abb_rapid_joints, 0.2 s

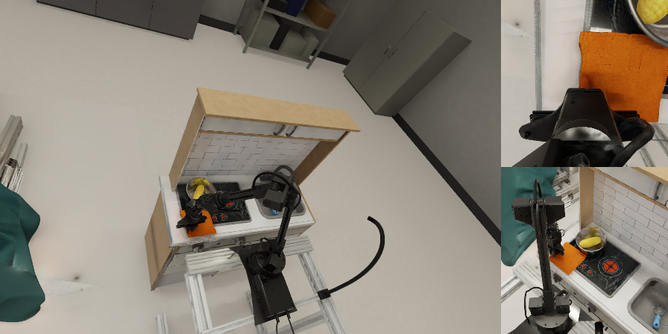R joints 48 20 36 2 34 40, 181 200 79, -1 0 -100, 12 -99 0, 9. Camera -204 498 916, 52 -52 -68, -31 -86 41
MoveAbsJ [47.6,20.1,35.7,1.7,34.3,39.5], vmax, fine, tool0;
g_MoveTo 8.7;

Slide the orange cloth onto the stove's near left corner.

MoveAbsJ [48.9,20.3,33.3,1.4,35.2,40.7], vmax, fine, tool0;
g_MoveTo 0.0;
